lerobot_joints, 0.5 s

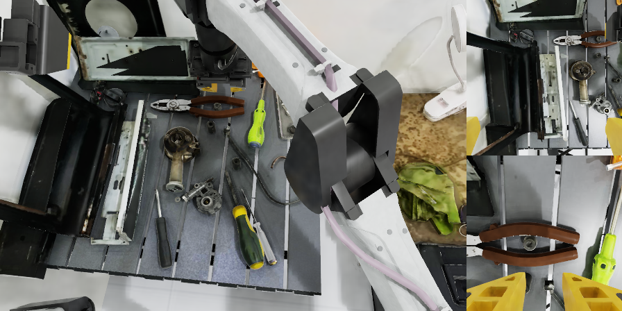R joints 37 153 156 -85 5 34, 430 81 80, 16 3 -99, 6 -100 -2, 25. L joints 12 77 98 -85 7 11, 273 270 310, 46 -2 -89, -1 -100 2, 94. Camera 48 3 555, 45 9 -89, 10 -99 -5
{"right_j1.pos": 37.4, "right_j2.pos": 152.7, "right_j3.pos": 155.9, "right_j4.pos": -85.0, "right_j5.pos": 5.0, "right_j6.pos": 33.7, "right_grip.pos": 27, "left_j1.pos": 12.3, "left_j2.pos": 76.9, "left_j3.pos": 98.3, "left_j4.pos": -84.7, "left_j5.pos": 6.8, "left_j6.pos": 11.1, "left_grip.pos": 100}

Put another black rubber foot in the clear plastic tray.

{"right_j1.pos": 38.9, "right_j2.pos": 160.8, "right_j3.pos": 164.6, "right_j4.pos": -86.6, "right_j5.pos": 5.8, "right_j6.pos": 37.6, "right_grip.pos": 26, "left_j1.pos": 12.3, "left_j2.pos": 76.9, "left_j3.pos": 98.3, "left_j4.pos": -84.7, "left_j5.pos": 6.8, "left_j6.pos": 11.1, "left_grip.pos": 100}
